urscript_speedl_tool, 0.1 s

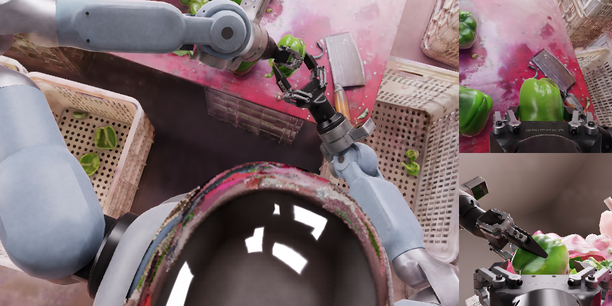R 126 900 400, -57 -30 77, 62 46 64, 102. L 128 902 397, 48 85 21, 79 -31 -53, 66. Camera 1431, 0 98 20, 100 0 0

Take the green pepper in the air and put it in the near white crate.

speedl(in_tool([0.000, 0.000, 0.000, 0.00, 0.00, 0.00]), a=5) # right
rq_move(0) # right
speedl(in_tool([-0.004, -0.004, 0.006, 0.00, 0.00, 0.00]), a=5) # left
rq_move(107) # left
